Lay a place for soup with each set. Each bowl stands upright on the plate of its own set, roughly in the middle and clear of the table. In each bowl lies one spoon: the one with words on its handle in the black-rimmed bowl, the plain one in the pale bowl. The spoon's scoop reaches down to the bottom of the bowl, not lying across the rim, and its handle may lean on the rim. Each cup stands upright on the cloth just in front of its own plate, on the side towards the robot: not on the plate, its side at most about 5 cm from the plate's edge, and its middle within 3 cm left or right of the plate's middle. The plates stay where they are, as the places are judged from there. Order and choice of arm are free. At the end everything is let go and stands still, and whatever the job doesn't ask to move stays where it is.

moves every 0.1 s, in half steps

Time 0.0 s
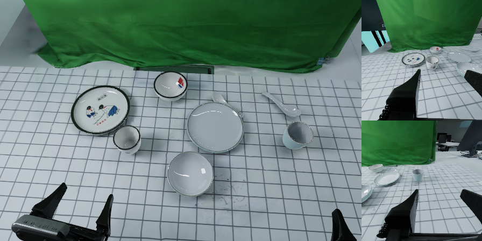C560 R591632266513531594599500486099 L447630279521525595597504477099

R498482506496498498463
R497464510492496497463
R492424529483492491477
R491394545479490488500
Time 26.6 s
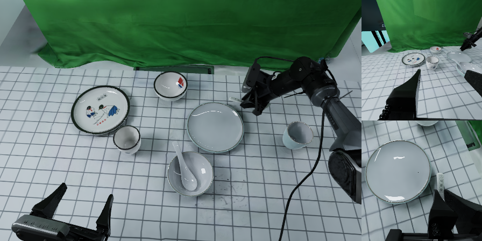C560 R548661354455587517536501593016 L447630279521525595597504477099

R492484448500496500490
R487474429504494500490
R480476401506490500490
R475482386506488502490
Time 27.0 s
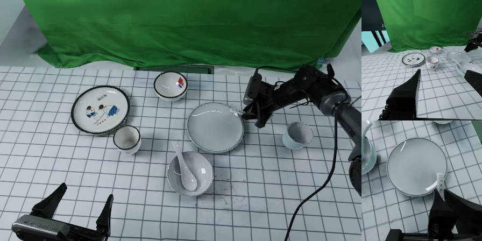C560 R546658340455588514533502595016 L447630279521525595597504477099

R472496368504486502490
R471506358504484502490
R471518352504480502490
R470524348506478502490
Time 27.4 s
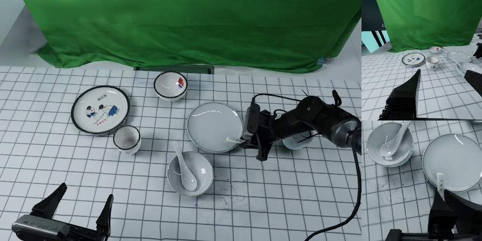C560 R541659316453588509523502597016 L447630279521525595597504477099

R475532359506478502490
R476538369504480502490
R485544407504484500490
R491546436504490500490
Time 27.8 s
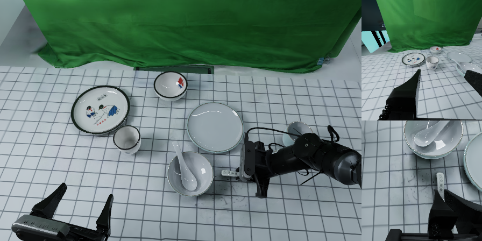C560 R537665296452588504511501599016 L447630279521525595597504477099

R498536470504496500490
R499526488
R502516496
R504514494
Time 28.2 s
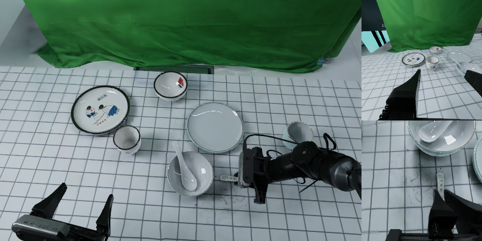C560 R537668294451587506510499599016 L447630279521525595597504477099

R503512492500500498518
R503510492498500498518
R505510492498500498515
R505512490
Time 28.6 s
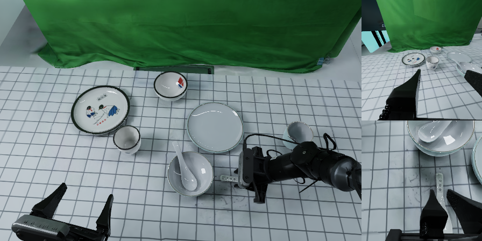C560 R537668295451587507511498599033 L447630279521525595597504477099

R505510490
R503510490
R503510490
R505510492
R503510490
R503510490
R505510490
R505510490
R503510490
R503510490
R503510492
